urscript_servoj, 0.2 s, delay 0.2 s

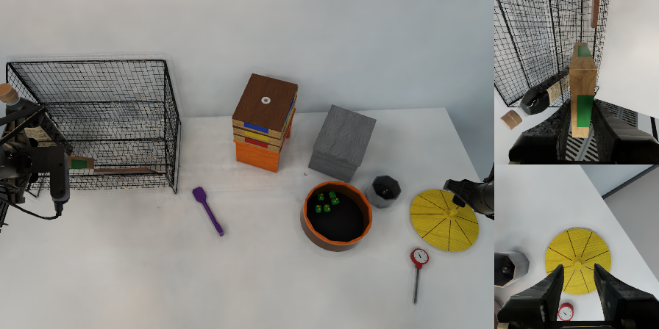R joints -32 89 -55 0 37 -1, 300 -476 112, 31 -19 -93, -51 -86 0, 40. L joints 15 86 -76 0 54 104, 373 397 239, 48 19 -85, -87 4 -48, 24. Camera 25 15 792, 50 -3 -87, -5 -100 0
servoj([-0.5547, 1.5538, -0.9522, 0.0030, 0.6507, -0.0208]) # right
rq_move(153) # right
servoj([0.2664, 1.4950, -1.3321, 0.0017, 0.9503, 1.8115]) # left
rq_move(195) # left

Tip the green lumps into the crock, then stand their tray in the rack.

servoj([0.2183, 1.6432, -1.3797, 0.0565, 0.9445, 1.7439]) # left
rq_move(255) # left
